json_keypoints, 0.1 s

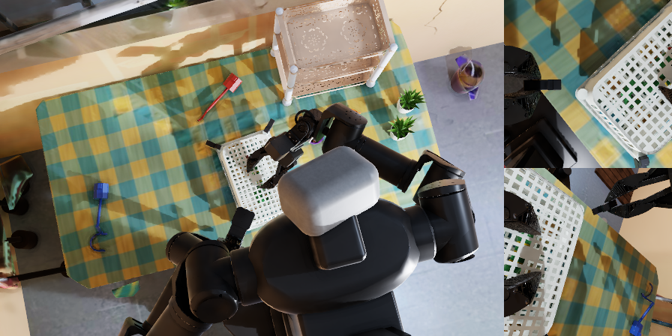R 244 79 81, -31 65 -69, 90 43 0, 50. L 78 183 76, 16 -11 -98, -62 -79 -1, 14. Camera 19 146 1798, 15 -4 -99, -24 -97 0
{"right": {"points": [281.0, 1.3, 164.5, 212.0, 64.2, 81.3, 275.4, 94.4, 81.3]}, "left": {"points": [59.7, 196.2, 194.1, 68.0, 169.5, 76.2, 88.8, 196.0, 76.4]}}

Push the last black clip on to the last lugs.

{"right": {"points": [283.8, -1.3, 161.5, 215.9, 60.7, 76.7, 279.5, 90.4, 76.6]}, "left": {"points": [62.9, 177.6, 181.3, 72.7, 157.1, 63.0, 85.1, 172.7, 63.0]}}
